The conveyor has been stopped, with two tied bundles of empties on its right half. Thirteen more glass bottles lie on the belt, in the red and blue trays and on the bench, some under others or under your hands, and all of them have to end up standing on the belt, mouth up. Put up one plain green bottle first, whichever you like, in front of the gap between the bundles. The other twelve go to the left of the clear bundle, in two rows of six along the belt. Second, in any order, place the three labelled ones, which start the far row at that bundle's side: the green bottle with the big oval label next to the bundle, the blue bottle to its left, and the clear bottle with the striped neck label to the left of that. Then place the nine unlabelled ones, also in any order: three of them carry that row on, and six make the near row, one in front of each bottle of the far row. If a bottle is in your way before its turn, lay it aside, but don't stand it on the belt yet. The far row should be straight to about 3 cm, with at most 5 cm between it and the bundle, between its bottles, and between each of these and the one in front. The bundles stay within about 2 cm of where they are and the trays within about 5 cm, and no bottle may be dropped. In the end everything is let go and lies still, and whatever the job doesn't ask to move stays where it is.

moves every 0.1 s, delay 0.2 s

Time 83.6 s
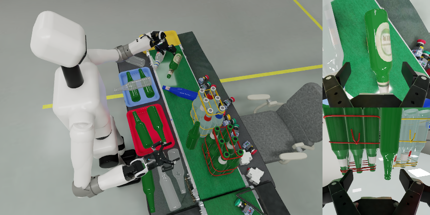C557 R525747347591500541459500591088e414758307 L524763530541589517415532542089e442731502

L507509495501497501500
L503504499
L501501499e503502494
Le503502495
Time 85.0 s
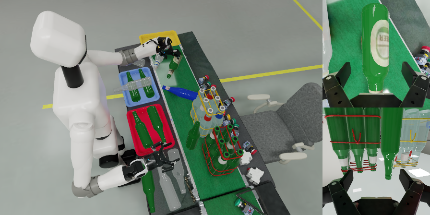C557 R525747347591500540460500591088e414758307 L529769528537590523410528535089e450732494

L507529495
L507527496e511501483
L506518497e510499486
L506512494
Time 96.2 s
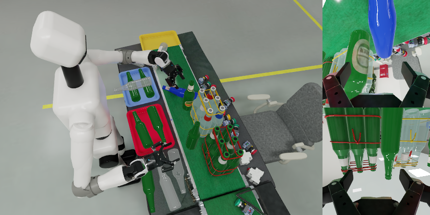C557 R525747347591500540460500591088e414758307 L540757459557576469454499411088e447732497

L513518494504494507500e520484487
L508514498504496504500
L505509496
L503503498
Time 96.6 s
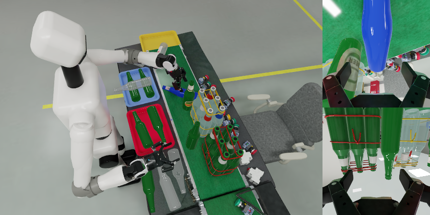C557 R525747347591500540460500591088e414758307 L545766459547586481463500407088e456726491

Le502495501
Le501495502
L501499503
L501499502
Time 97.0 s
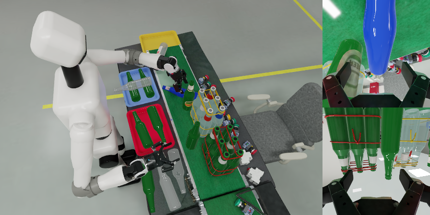C557 R525747347591500540460500591088e414758307 L546767458546587482464500407088e457725489

hold
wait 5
L500506500
L500513500
L498524499
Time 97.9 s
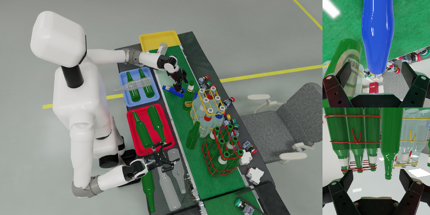C557 R525747347591500540460500591088e414758307 L546767459547587482464501407088e457725490

L498532498
L498533498
L498530498e500506494
L498523498e500503496
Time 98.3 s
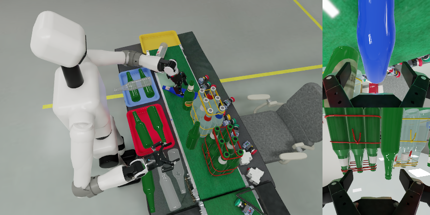C557 R525747347591500540460500591088e414758307 L547776459547586483464501407088e457728488

L498517499
L499508498500500501460
L498505497500500501460
L499502498500500500460
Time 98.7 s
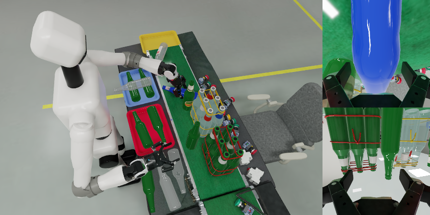C557 R525747347591500540460500591088e414758307 L547783459547587483464501407083e457729487

L499502498500501500460
L499502498500501500460
L499502498500500500460
L499502499
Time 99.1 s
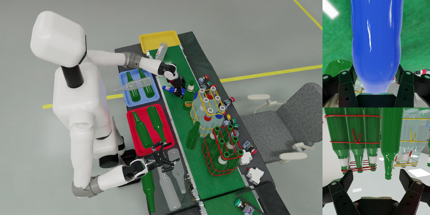C557 R525747347591500540460500591088e414758307 L547784459547587483464501407063e457729487

L499502499
L499501499
L499501499
L499501499
L499501499
L499501499
hold
L498496499
L498491500499501501490
L498479507501502497490
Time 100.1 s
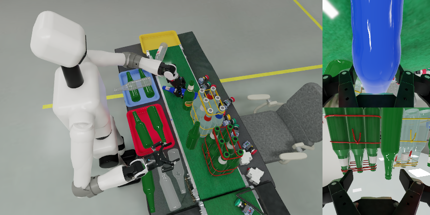C557 R525747347591500540460500591088e414758307 L546784459547587483464501407063e457729487

L500467514504502493490
L499464526509506484490
L498465533514509477490
L491473537519512475490
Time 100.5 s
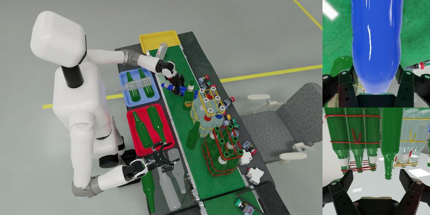C557 R525747347591500540460500591088e414758307 L544776461551584483460507409063e453728493

L489477534521514474490
L489480531523516474490
L490482528523517475490
L491484521524518478490e471497518
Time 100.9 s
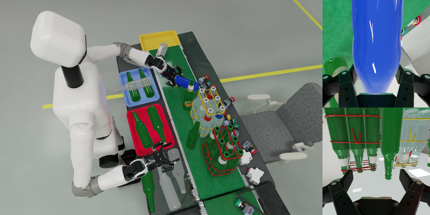C557 R525747347591500540460500591088e414758307 L542766474577563491453546425063e440727507

L492485517525519479490e476497514
L494485509525520481490
L495485507526520482490
L498484503527521484490
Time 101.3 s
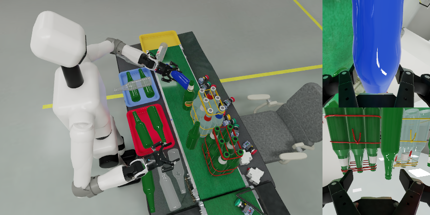C557 R525747347591500540460500591088e414758307 L538761479590542486456578456063e430725514

L501483501528521484490
L504483497528520485490
L505484495529520486490
L507483492530520487490
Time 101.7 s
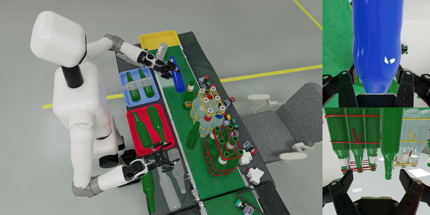C557 R525747347591500540460500591088e414758307 L536758479590529468472596509063e428721517

L509483491530519487490e511492498
L511484488527517488490e513494496
L512485488524515489490
L510486489520512491490
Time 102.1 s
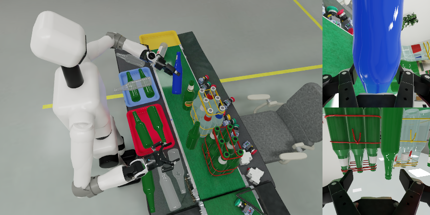C557 R525747347591500540460500591088e414758307 L537755475584532455497584554063e432717517

L509488491516509492490
L507490494511506494490
L506491496507504496490
L505491498503502497490
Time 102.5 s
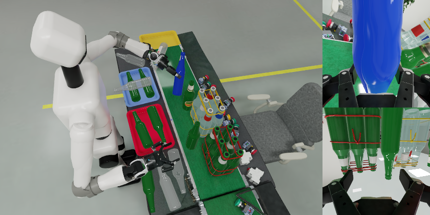C557 R525747347591500540460500591088e414758307 L539754471579536451515566574063e436715515

L504492499
L503492500
L503492501
L503492501
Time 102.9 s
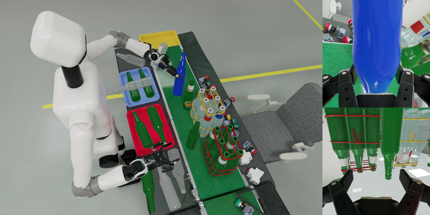C557 R525747347591500540460500591088e414758307 L540753470579537451518562576063e437714515

L503492501
L502494501
L501496501
L501497501
L501498500
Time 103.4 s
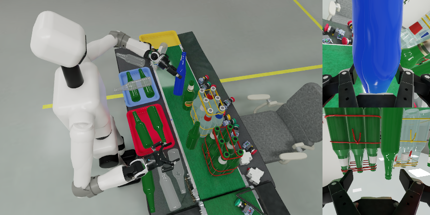C557 R525747347591500540460500591088e414758307 L540752470579537451519562576063e437714515

hold
hold
hold
L501500498503502499490
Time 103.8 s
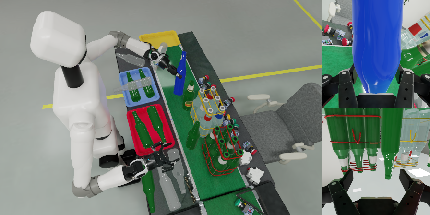C557 R525747347591500540460500591088e414758307 L541752470579536451519562576063e437713515

L502499497506503498490
L504500492512506497490
L505501488518509495490
L509501483524512493490
L511502481528514491490
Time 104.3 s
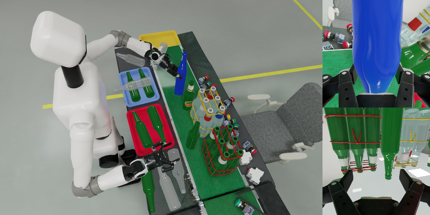C557 R525747347591500540460500591088e414758307 L542751468578539451527550582063e440712514

L512506480527513491490
L511512481524511492490
L508519486517507495490e513507487
L505521490510504498490e509512489
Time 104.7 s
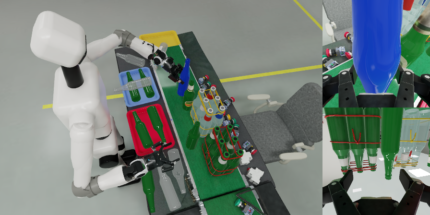C557 R525747347591500540460500591088e414758307 L546753461575547453547512587063e447709510

L501520496503501500490
L499515498
L499509500
L499506499
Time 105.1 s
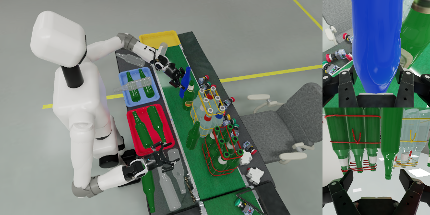C557 R525747347591500540460500591088e414758307 L548759458574550455552500585063e450711506

L499506500
L498506500
L498506500
L498506500
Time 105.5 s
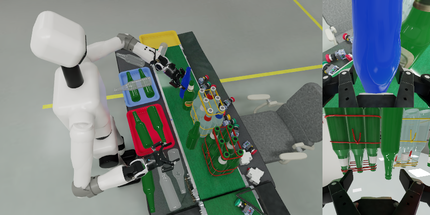C557 R525747347591500540460500591088e414758307 L548759458575549455552500586063e450712506

L498506500
L498505500
L498505500500499501519
L498505500500499501519
L498505500500500502517
hold
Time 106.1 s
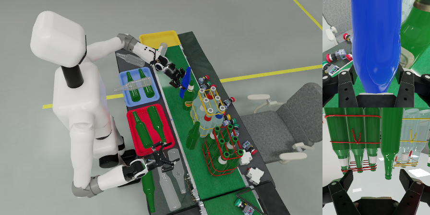C557 R525747347591500540460500591088e414758307 L548760458575549456551500586070e450712506

hold
hold
hold
L495500503
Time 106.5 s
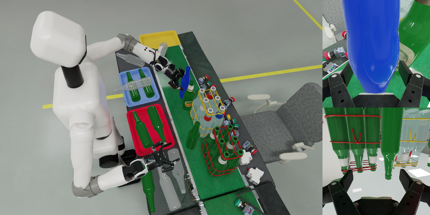C557 R525747347591500540460500591088e414758307 L548761458574550455551500586080e450712506

L491500506
L479498514
L468496519
L464494530501495503509
L464492536501491505509
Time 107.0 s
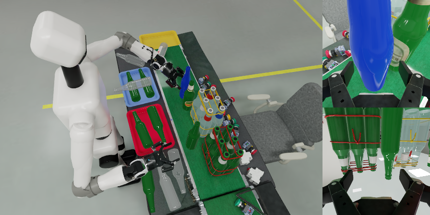C557 R525747347591500540460500591088e414758307 L542759461574550455552501586080e445711510

L468491547499483509506
L473492556499476512500e463492518
L477491563498471514500e469493514
L478494567496468516500
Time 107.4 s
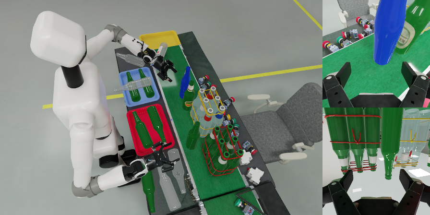C557 R525747347591500540460500591088e414758307 L529757477575558469535505594088e431706520

L480494569495466516500
L482492567494466514500
L483492566494465512500
L482493566493464511500
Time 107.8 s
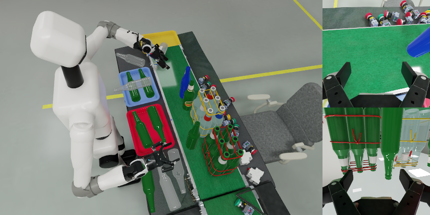C557 R525747347591500540460500591088e414758307 L520756504566575499486513598088e423702524

L482495563492464510500e502502499
L481496562492464509500e506504498
L482505553491467507500
L484508548492469505500
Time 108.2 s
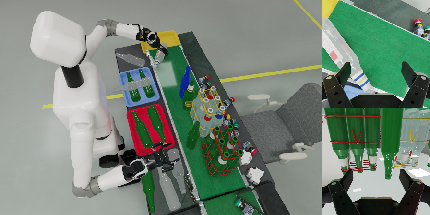C557 R525747347591500540460500591088e414758307 L512753532546586522436516575088e423701524

L488514539494473504500
L492519531495478503500
L496524519497485502500
L498526511498489502500
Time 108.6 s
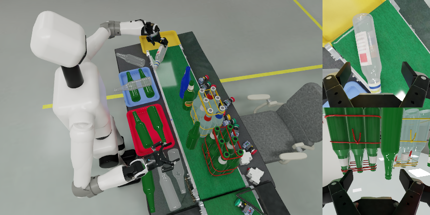C557 R525747347591500540460500591088e414758307 L506757549530591528411516544088e427702523

L500521504498494502500
L501514502
L501506500
L500503499
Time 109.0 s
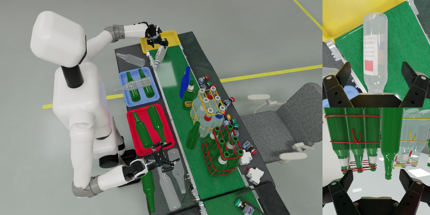C557 R525747347591500540460500591088e414758307 L505766555522593530405514527088e433707519

hold
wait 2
L501507500
L501513500
L502523499
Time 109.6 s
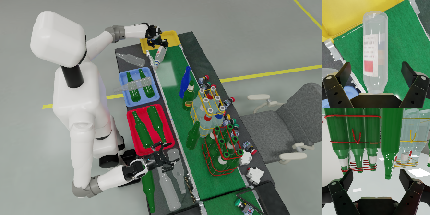C557 R525747347591500540460500591088e414758307 L505768555522593530405514527088e433708519

L504529498
L504531497
L503528498
L502521499
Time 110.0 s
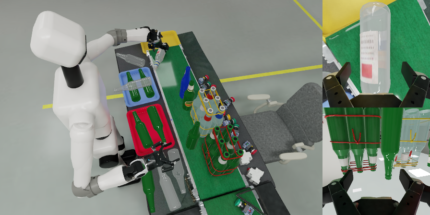C557 R525747347591500540460500591088e414758307 L507777555522593530405514527088e436712516

L501516498
L501508499500500500460
L500503499500500500460
L500500500500500500460
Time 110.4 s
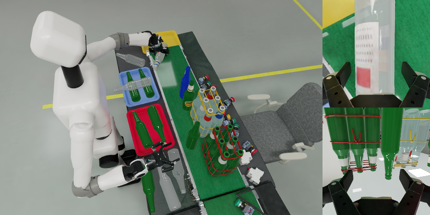C557 R525747347591500540460500591088e414758307 L508784554522593530405514527083e439716513

L500500500500500500460
L500500500500500500460
L500500500500500500460
hold
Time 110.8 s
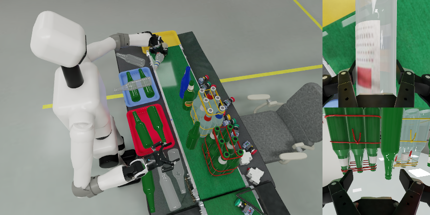C557 R525747347591500540460500591088e414758307 L508785554522593530405514527064e439716513

hold
L500500500
hold
L500493501
L500487501
L504474498496500496490
L507465494493500493490
L513464484486496486490
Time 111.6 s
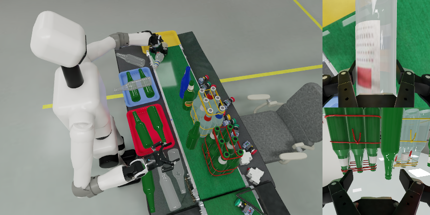C557 R525747347591500540460500591088e414758307 L507782553522593528405514527064e438715514

L519467473480493482490
L521474463475490481490
L523479457472488481490
L522484458473489484490
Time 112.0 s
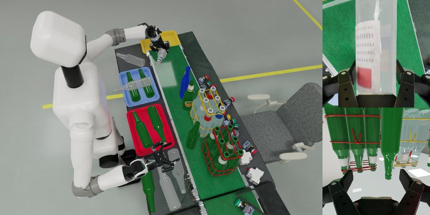C557 R525747347591500540460500591088e414758307 L512770546536592511408534518064e433712518

L521488460475490487490
L522488458474488489490
L523487454472487490490
L524487451471487491490
